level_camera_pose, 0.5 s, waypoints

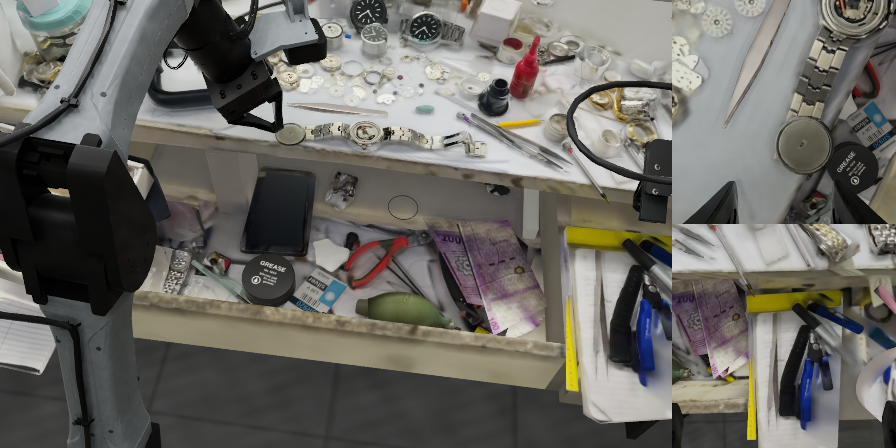R 330 480 354, 5 89 45, 99 2 -15, 98. L -74 552 544, 37 92 15, 34 1 -94, 47. Camera 779, 1 82 57, 100 -1 0
R582620339505589545599502485098 L481638386537592515534501406047

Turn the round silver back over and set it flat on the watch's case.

L483638385540591511529499404047
